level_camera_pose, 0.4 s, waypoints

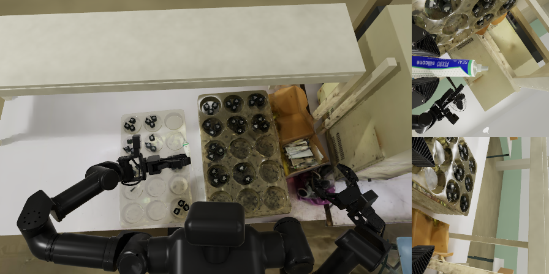R 451 1017 254, -42 26 87, 90 -3 44, 105. L -73 1034 297, 98 3 18, 13 -83 -55, 31. Camera 1406, 0 94 35, 100 0 0
R613754313458526587590497544105 L482758324598503518513417445031

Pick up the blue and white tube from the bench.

L491754329596494527504407464000
